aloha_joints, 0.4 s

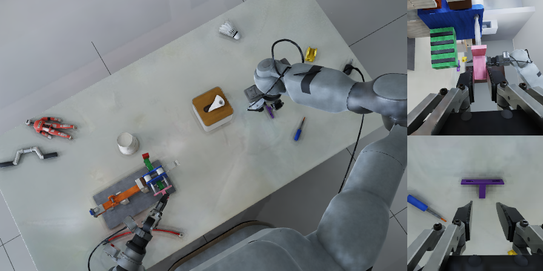R joints 2 31 -72 81 -3 -31 -56, 417 -427 72, 0 -23 -97, 100 -1 0, 35. L joints 32 -44 83 -77 -139 -11 66, 297 51 126, 52 -85 1, 0 1 100, 16. Camera 143 0 1365, 21 -12 -97, -48 -88 0
[0.562, -0.768, 1.453, -1.336, -2.430, -0.200, 1.156, 0.16, 0.043, 0.548, -1.258, 1.417, -0.057, -0.533, -0.984, 0.34]

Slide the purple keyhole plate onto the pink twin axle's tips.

[0.558, -0.769, 1.450, -1.334, -2.435, -0.200, 1.151, 0.00, 0.043, 0.548, -1.258, 1.417, -0.057, -0.533, -0.984, 0.35]
